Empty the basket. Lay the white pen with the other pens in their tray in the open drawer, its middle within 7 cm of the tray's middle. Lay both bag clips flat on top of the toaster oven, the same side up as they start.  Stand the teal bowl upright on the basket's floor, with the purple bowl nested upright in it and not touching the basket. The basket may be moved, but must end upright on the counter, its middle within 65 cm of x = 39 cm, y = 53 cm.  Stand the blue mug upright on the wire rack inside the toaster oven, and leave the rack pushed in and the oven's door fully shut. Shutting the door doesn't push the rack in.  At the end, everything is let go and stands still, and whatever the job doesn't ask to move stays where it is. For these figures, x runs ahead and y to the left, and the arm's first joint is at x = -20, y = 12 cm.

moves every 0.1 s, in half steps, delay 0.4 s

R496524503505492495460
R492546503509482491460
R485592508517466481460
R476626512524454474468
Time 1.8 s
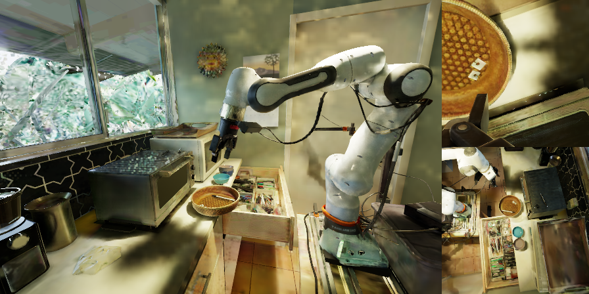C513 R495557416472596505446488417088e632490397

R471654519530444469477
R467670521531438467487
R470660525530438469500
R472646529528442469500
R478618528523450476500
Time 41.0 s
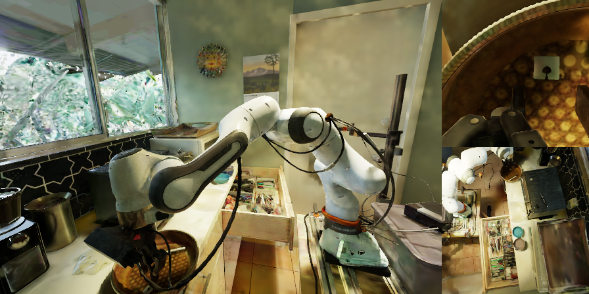C513 R445617349503600501413502549042e552521391

R500506500
R500512500
R500516500
R498522500
R498528500
R496530501
R496530501501502504500
R494530501
R492530501499502506500
R490530502501502506500
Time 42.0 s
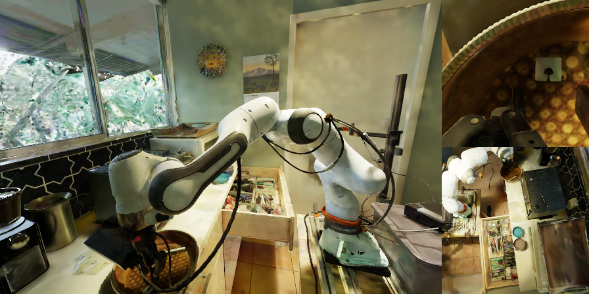C513 R445618349503600501413503549042e551521391

R490532502501502506500
R490532500501502506500
R490532500501502508500
R490532500501502508500
R490530502501502508500
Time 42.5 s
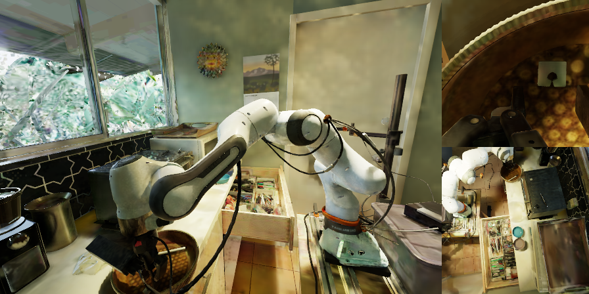C513 R445622349504600501413503549042e550522391

R492530501501504508500
R492530501501504508500
R492530501501504508500
R500500500500500500500
R500500500
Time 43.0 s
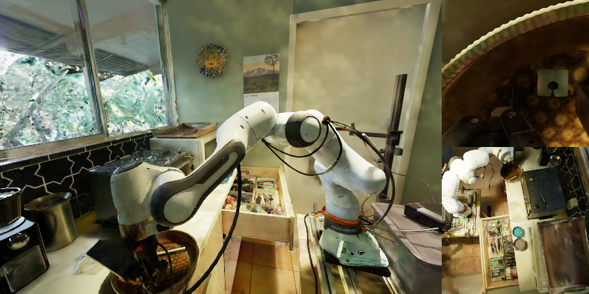C513 R445625349503600500413503549042e550523391

hold
hold
R500500500500500500460
R500502500500500500460
R500502500500500500460
R500502502500500500470
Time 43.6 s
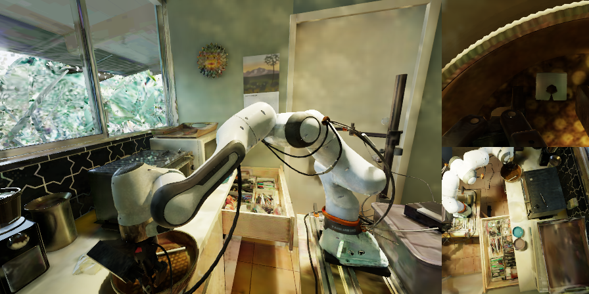C513 R444626349503600500413502550042e550524391

R502504502500500500480
R500504502500500500480
R500504502500500500480
hold
hold
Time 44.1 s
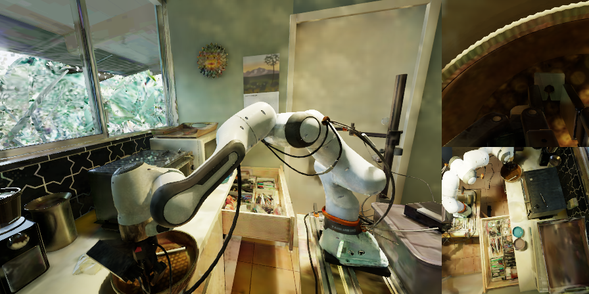C513 R444626349503600499413503550020e550523391

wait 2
R500484502
R500464502
R500436502504486501490
R502408500504474501490
R501368506509452503490
R501340516513434504490
R498324549515420506490
R498322575517412507490
R498328602519408507490
R499336620519406507490
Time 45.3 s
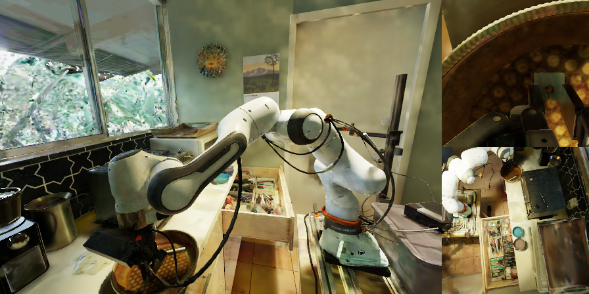C513 R444615349503600501407503536020e552520391

R498342628519406507490
R500346630519406507490
R499364624519410505490
R498382618519414505490
R488410613517422505490
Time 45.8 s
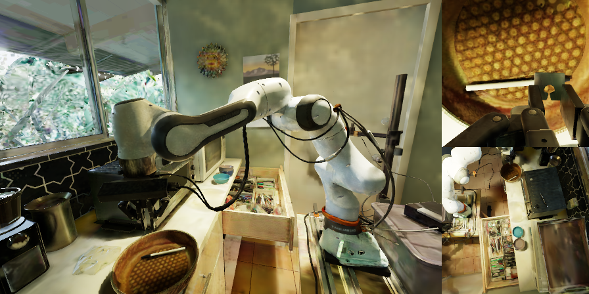C513 R443584363496600509402498481020e559511395

R475432611515426504490
R451454623511426504490
R426468635507422505490
R409478632503424506490
R398486621499428506490
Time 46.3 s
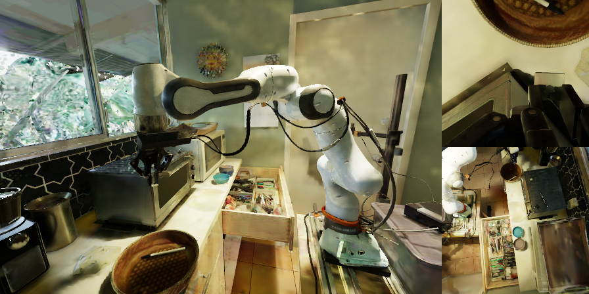C513 R440561385487598511426498432020e566504403

R400492599497438507490
R406494582497448507490
R424498559497460505490
R440500542496468503490
R457504525494480503490
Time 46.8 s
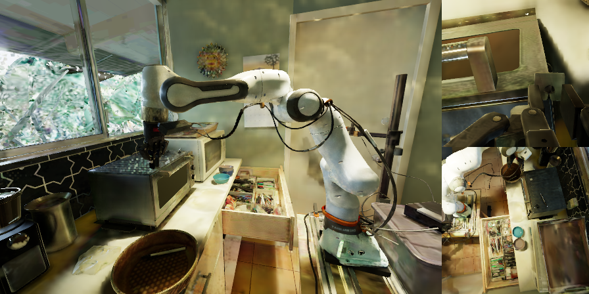C513 R431557411483598509465502406020e562507410

R468508515495490505490
R477512510497496505490
R485512506
R485504504497500507490
R485498504497500507490
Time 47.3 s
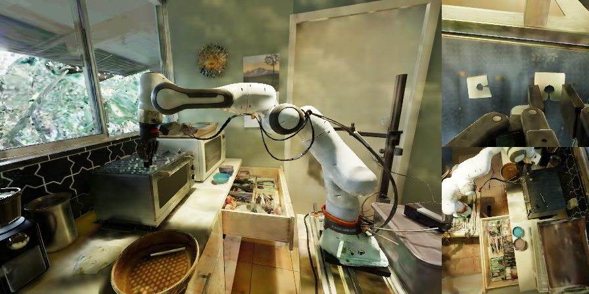C513 R421560421481598504488502401020e552518415

R486494504497500507490
R486492504497500507490
R486492504497500507490
R486492504497500507490
R489492506499500506490
